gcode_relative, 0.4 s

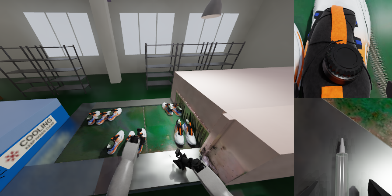R 493 -181 57, 50 49 -71, 70 -71 0, 49. L 653 146 97, 54 -12 -83, -20 -98 1, 89. Base. Camera 149 61 928, 84 0 -54, -1 -100 -2

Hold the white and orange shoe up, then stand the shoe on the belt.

T1 G91 G1 X0.4 Y2.7 Z-8.5 A0.1 B0.1 C0.1 S50.1
T2 G91 G1 X2.5 Y1.5 Z-6.9 A0.3 B0.9 C0.0 S89.3
